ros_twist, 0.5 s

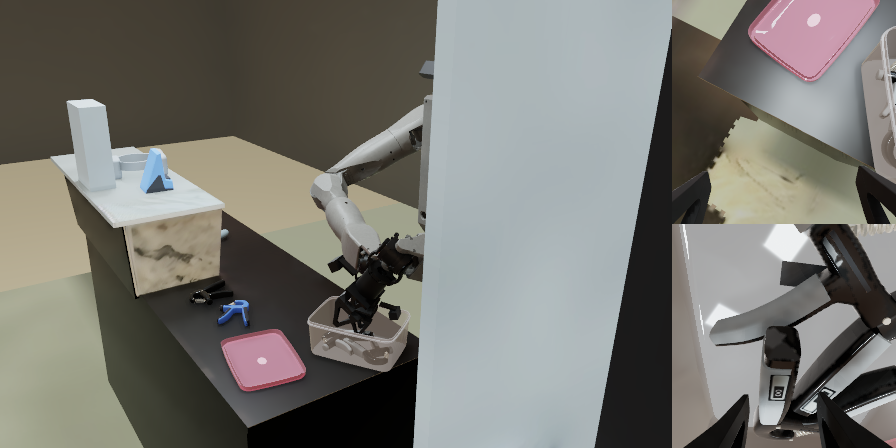R 498 99 58, 10 -14 -98, 78 63 -1, 43. L 686 311 262, 29 -49 -82, -87 -50 0, 89. Base. Head 0 55. Camera 1366 1343 937, -50 -79 -34, -85 53 0

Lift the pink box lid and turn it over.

right_twist: {linear: {x: -0.018, y: 0.003, z: 0.029}, angular: {x: -0.02, y: 0.03, z: 0.04}}
right_gripper: {position: 0.044}
left_twist: {linear: {x: 0.000, y: 0.000, z: 0.000}, angular: {x: 0.00, y: 0.00, z: 0.00}}
left_gripper: {position: 0.089}
cmd_vel: {linear: {x: 0.000, y: 0.000}, angular: {z: 0.000}}
head: {pan: 0.00, tilt: 0.00}
